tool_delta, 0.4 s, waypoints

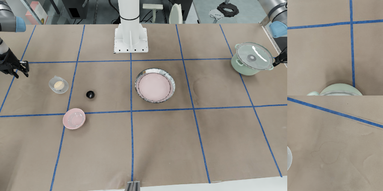R -682 678 424, -10 98 -18, -95 -15 -29, 45. L 784 573 458, 9 99 6, -100 9 0, 87. Camera 807, 3 91 41, 100 -3 0

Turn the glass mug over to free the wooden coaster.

R473370465521521486499
